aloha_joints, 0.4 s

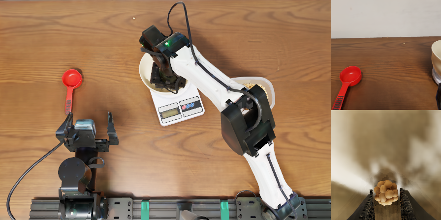R joints 38 136 120 -69 -1 46, 381 47 67, 5 5 -100, -13 -99 -6, 27. L joints 0 2 1 -7 0 2, 243 255 170, 99 2 -14, 1 -100 -3, 97. Camera 30 51 883, 31 0 -95, -1 -100 -1
[0.007, 0.027, 0.023, -0.130, -0.003, 0.037, 1.00, 0.663, 2.372, 2.091, -1.207, -0.017, 0.802, 0.27]

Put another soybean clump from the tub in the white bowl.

[0.007, 0.027, 0.023, -0.130, -0.003, 0.037, 1.00, 0.662, 2.422, 2.468, -1.515, -0.009, 0.802, 0.28]
